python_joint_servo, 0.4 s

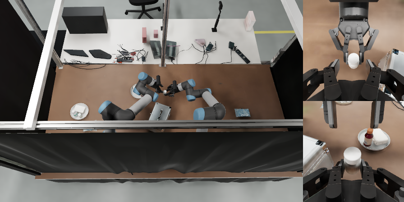R joints -172 -68 107 -137 -39 -79, 532 10 187, -2 79 -62, 100 3 0, 30. L joints -214 -76 102 -141 -120 48, 533 53 261, 2 -62 -79, -100 -2 0, 52. Camera -493 146 2055, 45 0 -89, 1 -100 0
right.servo_j([-2.999, -1.195, 1.863, -2.392, -0.674, -1.376])
right.gripper.move(0.030)
left.servo_j([-3.737, -1.326, 1.778, -2.453, -2.096, 0.839])
left.gripper.move(0.052)

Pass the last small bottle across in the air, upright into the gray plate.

right.gripper.move(0.013)
left.servo_j([-3.755, -1.295, 1.793, -2.502, -2.088, 0.820])
